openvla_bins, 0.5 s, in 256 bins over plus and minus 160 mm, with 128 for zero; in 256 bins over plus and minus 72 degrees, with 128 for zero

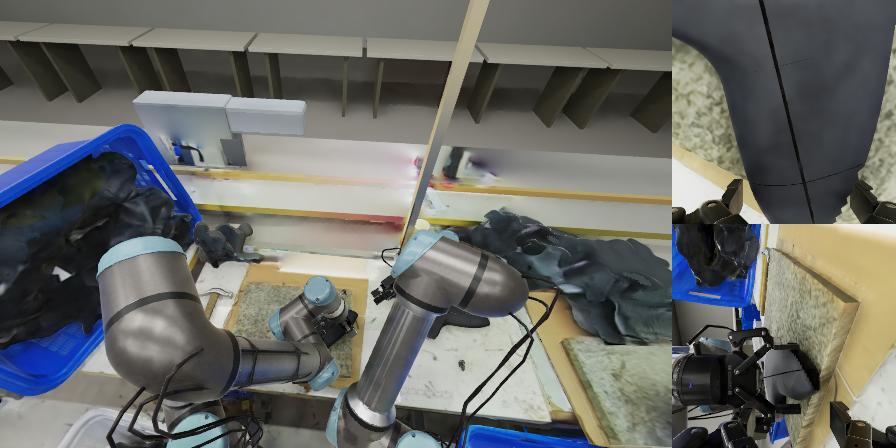R 135 254 987, -85 52 -13, 22 56 80, 64. L 30 331 985, 24 53 81, -52 -64 57, 87. Camera 986, 2 -68 -73

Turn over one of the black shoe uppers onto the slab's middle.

128 128 128 128 128 128 188 128 128 129 128 128 128 242
